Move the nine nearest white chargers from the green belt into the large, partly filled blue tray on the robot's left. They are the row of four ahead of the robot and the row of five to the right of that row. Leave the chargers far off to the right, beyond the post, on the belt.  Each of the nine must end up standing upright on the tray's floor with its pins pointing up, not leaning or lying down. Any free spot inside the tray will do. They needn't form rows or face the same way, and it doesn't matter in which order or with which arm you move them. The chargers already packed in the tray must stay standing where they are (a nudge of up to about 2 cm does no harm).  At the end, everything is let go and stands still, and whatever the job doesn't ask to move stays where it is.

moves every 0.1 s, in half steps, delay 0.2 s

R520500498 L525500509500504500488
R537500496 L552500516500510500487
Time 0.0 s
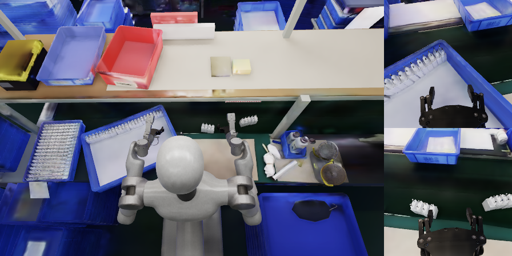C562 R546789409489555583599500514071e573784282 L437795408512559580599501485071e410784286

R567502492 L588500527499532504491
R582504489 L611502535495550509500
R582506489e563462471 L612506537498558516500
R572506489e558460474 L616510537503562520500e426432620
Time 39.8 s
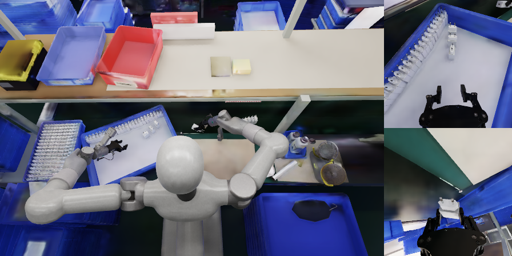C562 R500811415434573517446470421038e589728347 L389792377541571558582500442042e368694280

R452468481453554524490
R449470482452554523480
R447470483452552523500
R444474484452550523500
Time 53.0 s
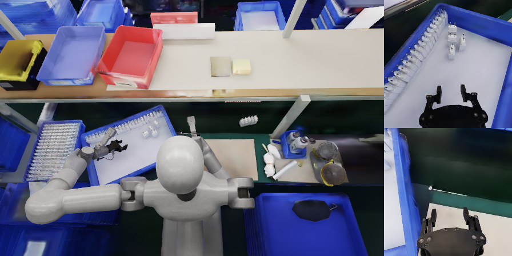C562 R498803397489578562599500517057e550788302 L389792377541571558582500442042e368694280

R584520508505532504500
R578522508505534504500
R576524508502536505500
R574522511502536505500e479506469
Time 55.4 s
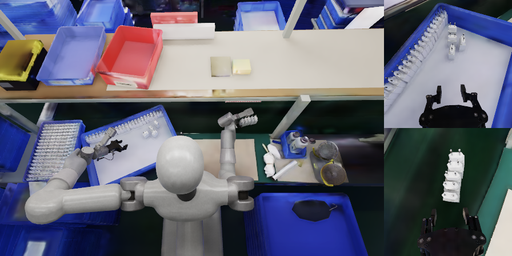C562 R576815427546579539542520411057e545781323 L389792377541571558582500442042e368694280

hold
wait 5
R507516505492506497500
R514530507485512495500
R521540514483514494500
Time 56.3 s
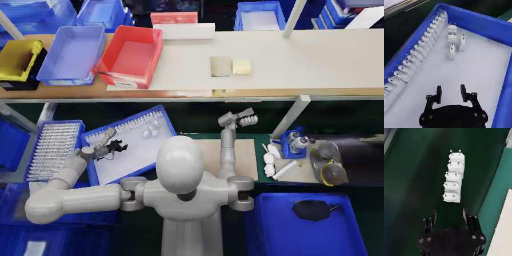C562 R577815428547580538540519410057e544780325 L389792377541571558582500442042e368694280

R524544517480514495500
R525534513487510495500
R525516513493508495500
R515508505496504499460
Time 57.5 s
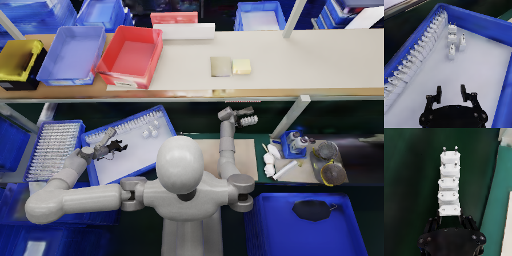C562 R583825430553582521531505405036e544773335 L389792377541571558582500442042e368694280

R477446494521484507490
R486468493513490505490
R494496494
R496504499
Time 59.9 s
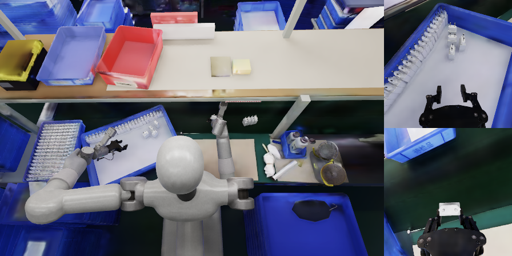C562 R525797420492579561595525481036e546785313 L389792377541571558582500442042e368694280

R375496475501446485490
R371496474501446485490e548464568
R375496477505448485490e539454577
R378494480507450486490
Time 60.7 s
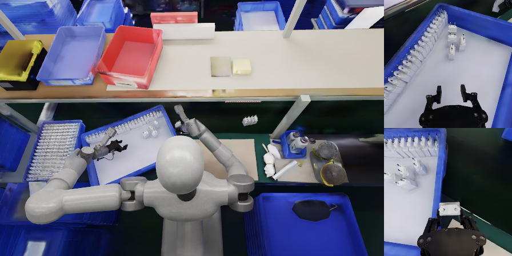C562 R469797407462582543583510555036e553773334 L389792377541571558582500442042e368694280

R396514489508468494490
R422548492506478496490
R439572491505484498490
R472590496501492496490e490478516
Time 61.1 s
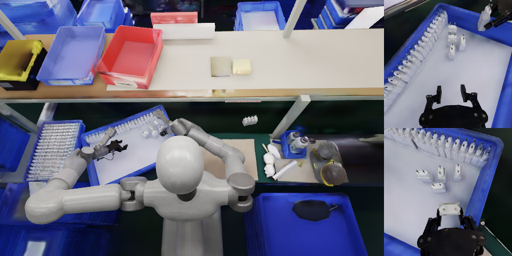C562 R442802401453582534564505577036e546762346 L389792377541571558582500442042e368694280

R489590500e494484511
R503568510
R503548503
R499528502
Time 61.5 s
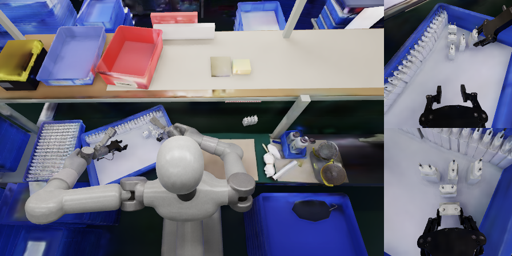C562 R438817400453582532561504579036e543759348 L389792377541571558582500442042e368694280

R502520501
R501508503
R501504503
R502504501
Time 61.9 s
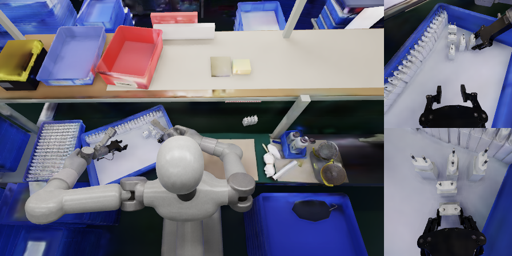C562 R438823401453582533561503579036e543759348 L389792377541571558582500442042e368694280

R502504501
R502504501
R502504501
R502504501e502494505
R502502501e502494505
R504502501
R504502501
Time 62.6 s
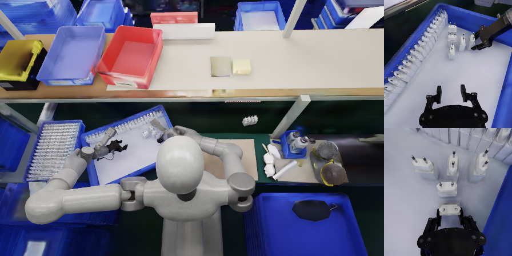C562 R437823401453582533561503579036e542759348 L389792377541571558582500442042e368694280

R504502501
R504502501500500500523
R504502501500500500523
R504502501500500500520
R497496501502500501505
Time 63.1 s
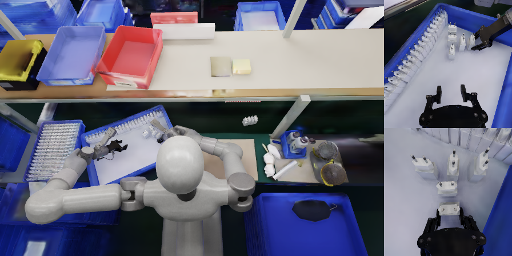C562 R438823401454582533561503579053e543759348 L389792377541571558582500442042e368694280

R497496501
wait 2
R503476497
R506454494
R510424495499504502500
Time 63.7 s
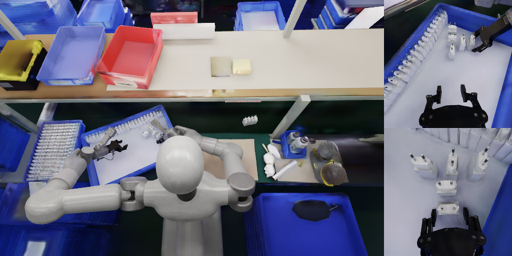C562 R438822400454582533561503579057e544759348 L389792377541571558582500442042e368694280

R517406495499510502500
R532418501501514503500
R544442503499516502500e540486508
R578472515497524501500e560488504
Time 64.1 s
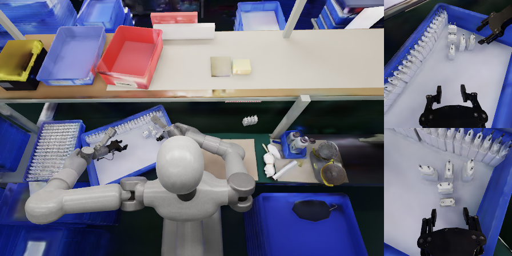C562 R442808399455582535565503576057e547758348 L389792377541571558582500442042e368694280

R604482535502532501500
R623498537499542504500
R628504533496546505500
R635506533496548505500
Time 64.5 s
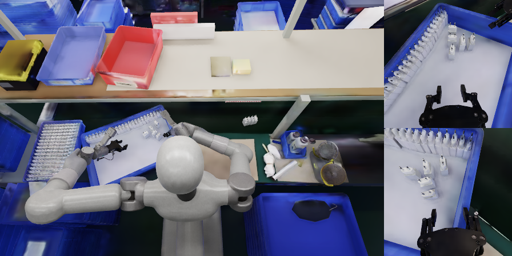C562 R461801404463582544581505559057e559759346 L389792377541571558582500442042e368694280

R635504531496550505500
R632506529498552506500
R630504529498552506500
R630506527498554506500
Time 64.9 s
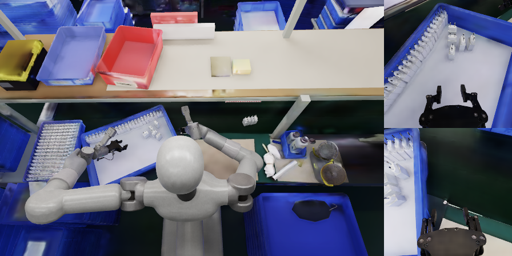C562 R484801411475581553595509530057e571763339 L389792377541571558582500442042e368694280

R630502529500556506500
R627504526500556506500e542492477
R625506525500556506500e556456498
R628504528502558505500
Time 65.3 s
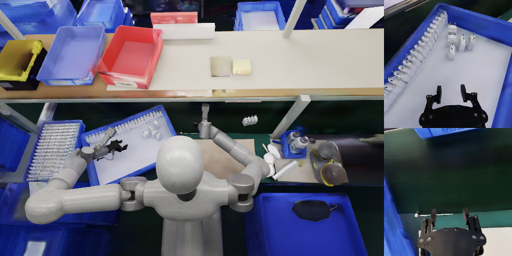C562 R514802417496581559598515486057e581762333 L389792377541571558582500442042e368694280

R635496533506560502500
R631496531504562499500e544394537
R628496533505564498500e528394542
R628490539508564496500
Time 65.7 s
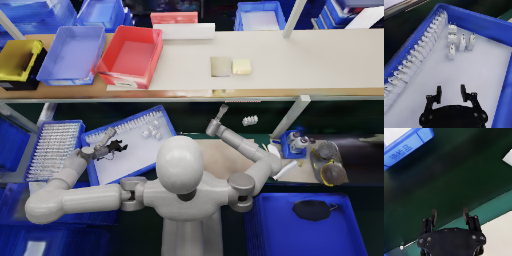C562 R538806420517582555582519446057e590749336 L389792377541571558582500442042e368694280

R621494534507564498500
R619506529503556497500
R614512532501546496500
R596528523498530499500
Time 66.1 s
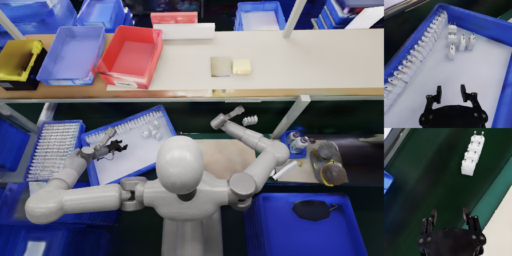C562 R564806426541580544550521416057e592737342 L389792377541571558582500442042e368694280

R574536518496516499500
R548536508494506498500
R528530506
R508516503
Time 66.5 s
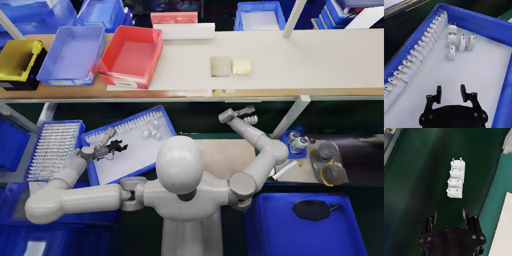C562 R579812430548580536538518409057e591737343 L389792377541571558582500442042e368694280

R502506501
R497502501
R496502501
R496500501
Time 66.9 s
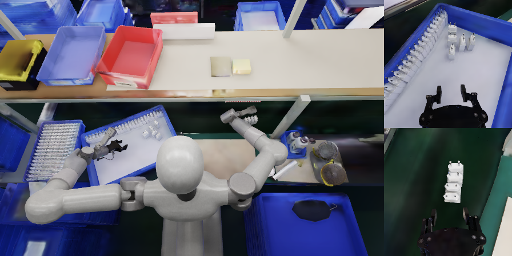C562 R582814430549580535538517409057e591738342 L389792377541571558582500442042e368694280

R495500502
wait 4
R510516501492506497500
R520530503484510497500
R526544505480512495500
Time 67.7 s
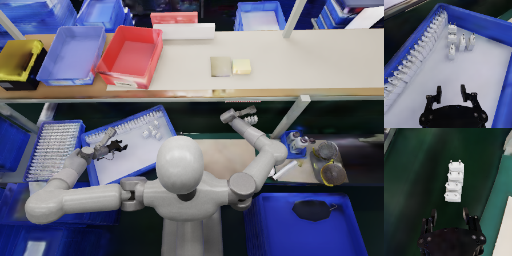C562 R582815431549580533537516408057e588739344 L389792377541571558582500442042e368694280

R532550507479512493500
R524542504485508495500
R513528505491504497500e459530509
R508514503496502499460e478524501
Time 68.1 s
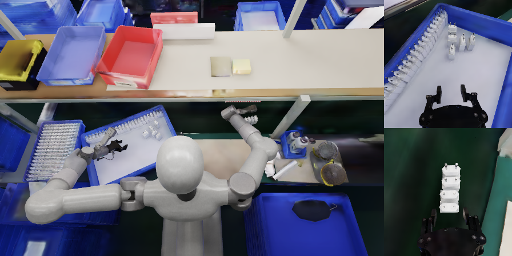C562 R588823432554582520530503405057e581741348 L389792377541571558582500442042e368694280

R498512493497502501460
R501504496498502499460
R501500498500502500464
R501500498500500500464
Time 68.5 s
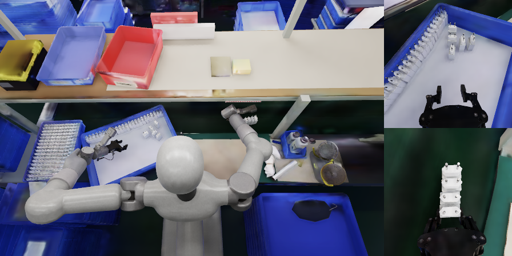C562 R589826432555582517529500404036e576745349 L389792377541571558582500442042e368694280

R501500498500500500464
R498486499504496501490
R494474498510492501490
R491452497520488505490
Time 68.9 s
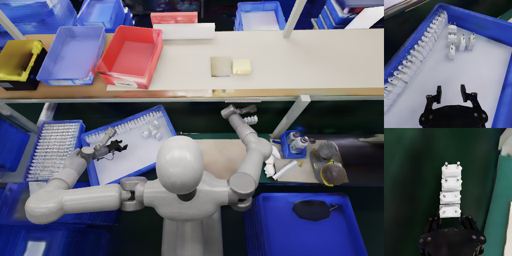C562 R588825432554582518530501405036e579744348 L389792377541571558582500442042e368694280

R487438495523484506490
R497458497516490503490
R503486499
hold
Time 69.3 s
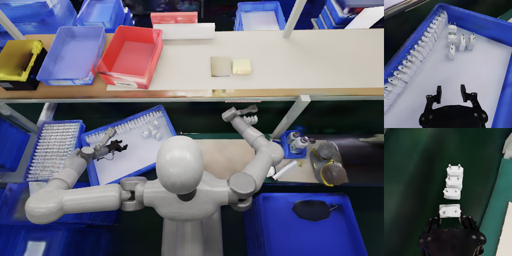C562 R586816431549581533538514408036e588742343 L389792377541571558582500442042e368694280

hold
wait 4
R486478497502498501490
R473456493504496501490
R438436484504480501490
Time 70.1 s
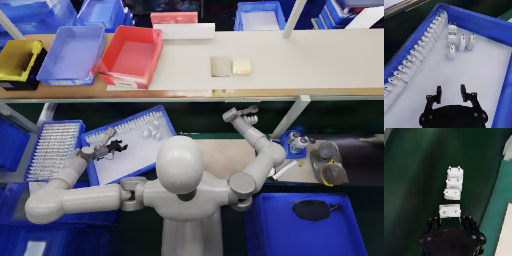C562 R585816431549581533538515409036e590741342 L389792377541571558582500442042e368694280

R408430478504466501490
R390442474502450501490
R388452473500438500490
R385466470498434499490
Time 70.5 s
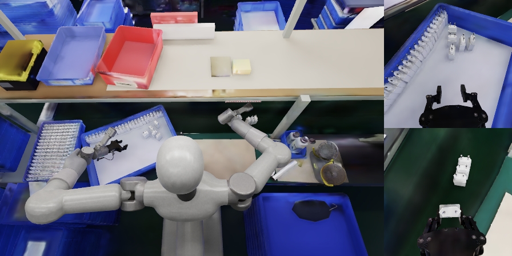C562 R567803427539580545558517420036e595735340 L389792377541571558582500442042e368694280

R384474468499434497490
R381482464499436497490
R379486464498438495490
R375490462498438495490
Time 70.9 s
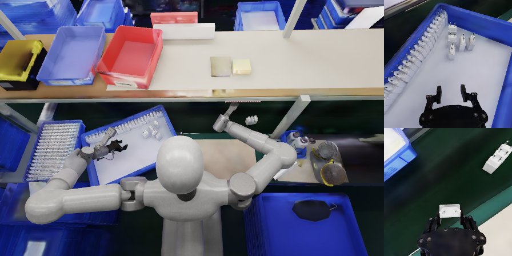C562 R542798421514581557588516456036e598732338 L389792377541571558582500442042e368694280

R367492462498438495490
R368496460500442494490
R364496458500442494490
R363498456500442494490
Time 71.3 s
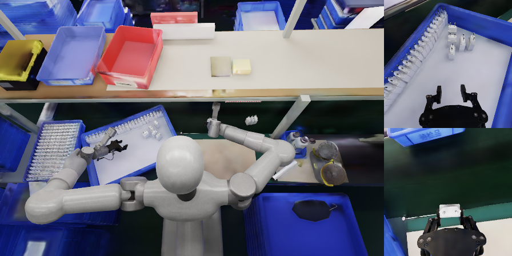C562 R520796414495581558599512492036e595731341 L389792377541571558582500442042e368694280

R364498458502446494490
R363500456502448494490
R361500455503448492490
R360498453503450492490e418518539
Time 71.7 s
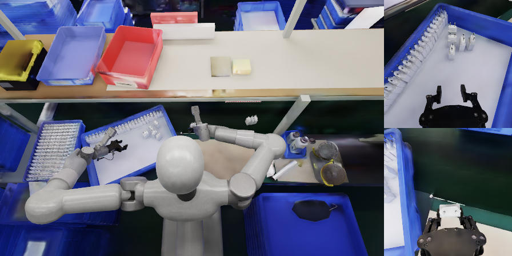C562 R492796405476582552595507532036e585731349 L389792377541571558582500442042e368694280

R360498453504452495490e412522533
R357504449501454498490
R359506448501458496490
R362520451503468497490
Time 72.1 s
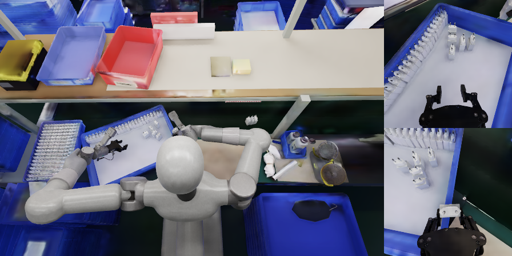C562 R461796395461582542575503566036e566734356 L389792377541571558582500442042e368694280

R362534453503476499490e382538503
R384562457501486498490e394556488
R405580458
R441592469
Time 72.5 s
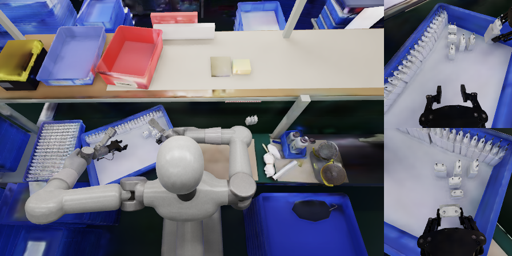C562 R438801388455581537563499577036e548737359 L389792377541571558582500442042e368694280

R467590480
R488572492
R496550492e490538481
R499530497e495532483
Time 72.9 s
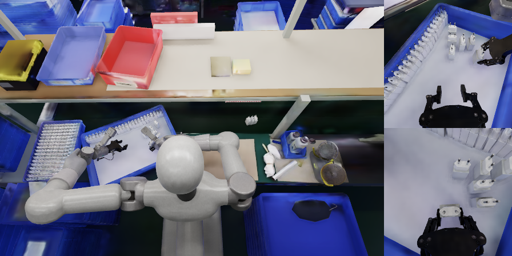C562 R427819384455582536562500578036e536747355 L389792377541571558582500442042e368694280

R499524491
R499512497
R501508496
R501508496
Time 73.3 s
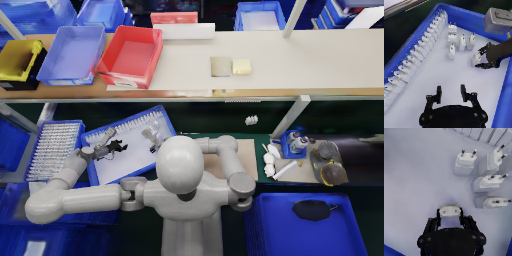C562 R427822384455581536562500578036e535750352 L389792377541571558582500442042e368694280

R501508496
R501508496
R501508496
R503508497
R503508497
R501508496498500499522
R501508496498500499523
R503508497499500497520
R503504499501500498505
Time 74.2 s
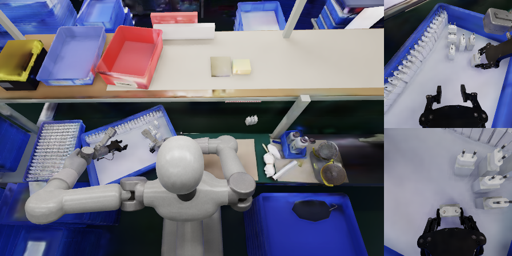C562 R426823384455582536562500578045e535750352 L389792377541571558582500442042e368694280

hold
hold
hold
R503476497
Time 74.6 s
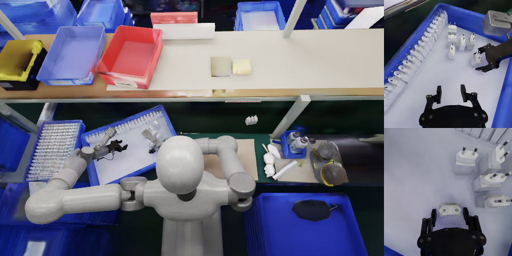C562 R427823384455582536562500578057e535750353 L389792377541571558582500442042e368694280

R506452494
R512420496499504502500
R520404497499508502500
R534416506501510503500e535502504
R548438513501512503500e542508500
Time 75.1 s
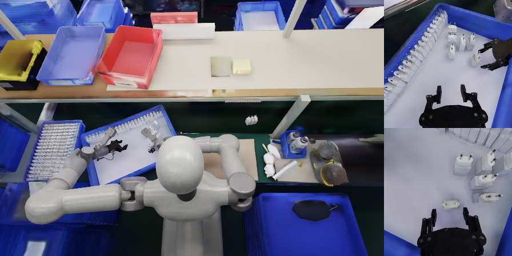C562 R429813381456582536564501577057e538749354 L389792377541571558582500442042e368694280

R581474524497522501500
R604490537497528501500
R624500546497536503500
R633502549496540505500
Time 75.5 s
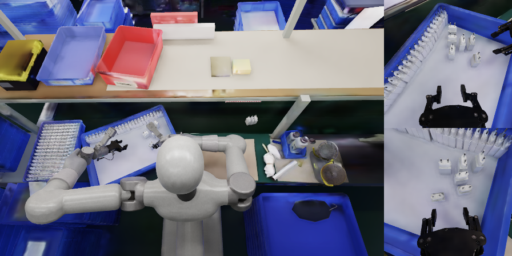C562 R441802385460582541573501569057e548749354 L389792377541571558582500442042e368694280

R638504549496542505500
R640502549496544505500
R638502547495544507500
R638502549497544508500
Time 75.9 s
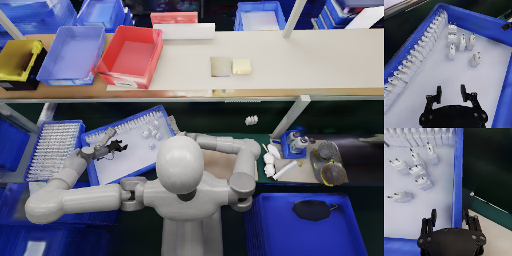C562 R470802395471582550591506542057e568751349 L389792377541571558582500442042e368694280

R638504547499546508500
R639504545499548510500
R638504542499548510500
R640502543499550508500e560482462
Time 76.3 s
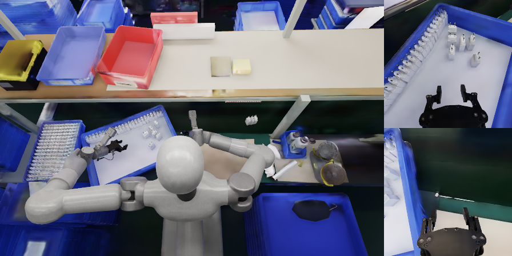C562 R493802404481581556598512515057e582751342 L389792377541571558582500442042e368694280

R637502540502552507500e550482467
R636500542502554505500
R634502541502556505500
R633504538502556505500
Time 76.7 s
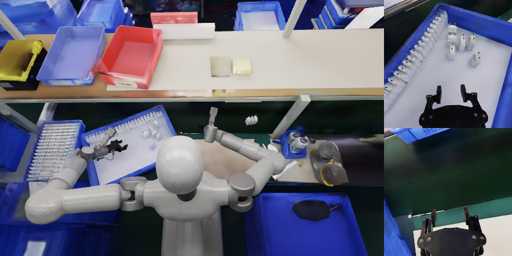C562 R523802414500580561595520475057e593749334 L389792377541571558582500442042e368694280

R630508535503558503500
R630510535501562503500
R623512535500562500500
R621510536501562498500
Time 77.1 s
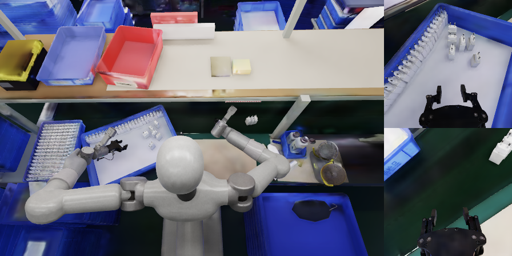C562 R547803420520579558578523442057e596748332 L389792377541571558582500442042e368694280

R624504544498552493500
R624508546494544494500
R600522535491530495500
R577532527489518494500
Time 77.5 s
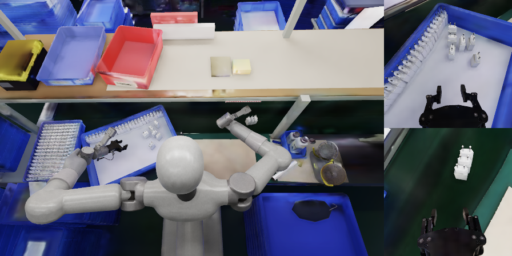C562 R572808426542580543549520415057e595740338 L389792377541571558582500442042e368694280

R547532517491510497500
R528526512494508498500
R511514506
R502506501
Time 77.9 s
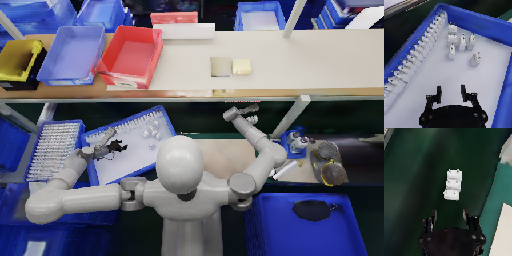C562 R587814431550581531538512408057e591741341 L389792377541571558582500442042e368694280

hold
hold
R508516503494504498500
R517530506488508498500
R525542509486510497500
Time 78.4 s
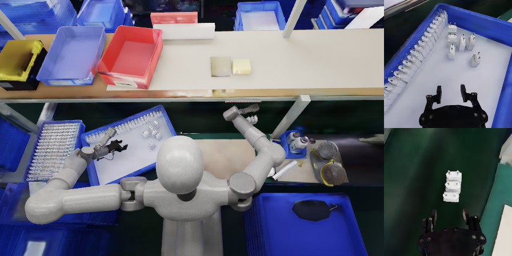C562 R588815431550581530537511408057e589742343 L389792377541571558582500442042e368694280

R530546511489512496500
R525538509491508497500
R515530505494504498500
R506514502498502499460
